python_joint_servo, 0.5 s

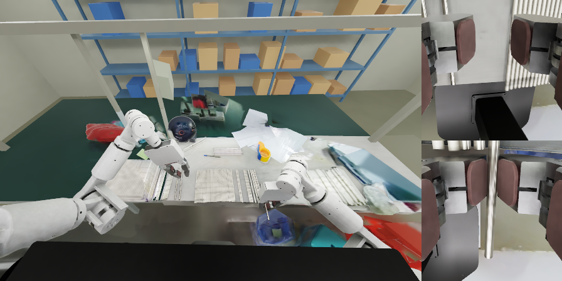R joints 117 -80 43 98 28 -108 -130, 367 -309 -12, -1 0 -100, -1 -100 0, 21. L joints -119 -91 125 -99 -30 111 -52, 505 180 119, 1 -27 -96, 3 -96 27, 41. Torso joints 362. Base. Camera 63 -2 886, 69 2 -73, 2 -100 -1
right.servo_j([2.042, -1.390, 0.751, 1.717, 0.495, -1.894, -2.270])
right.gripper.move(0.021)
left.servo_j([-2.076, -1.595, 2.188, -1.734, -0.530, 1.939, -0.905])
left.gripper.move(0.041)
torso.move(0.362)
base.move(0.000, 0.000, 0.000)

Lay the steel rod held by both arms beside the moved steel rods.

right.servo_j([2.041, -1.391, 0.752, 1.716, 0.495, -1.893, -2.270])
right.gripper.move(0.014)
left.gripper.move(0.047)
